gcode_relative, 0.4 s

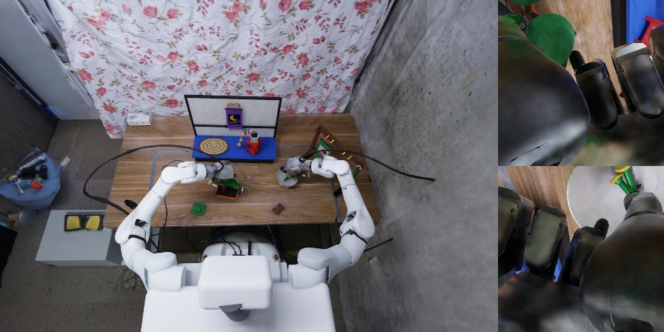R 576 -268 86, 0 0 -100, -69 -72 0, 28, tips 1 -152 239, 3 -188 239, 9 -149 145, 31 -152 139, 49 -153 126. L 510 78 165, 21 14 -97, 55 -83 0, 52, tips -37 142 229, -38 208 227, -17 158 128, 3 162 122, 21 171 111. Camera -80 -21 1379, 48 -2 -88, -2 -100 1

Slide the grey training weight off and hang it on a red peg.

T1 G91 G1 X0.1 Y0.2 Z1.9 A0.0 B0.0 C0.0 S30.5
T2 G91 G1 X0.0 Y0.0 Z0.0 A0.0 B0.0 C0.0 S36.2
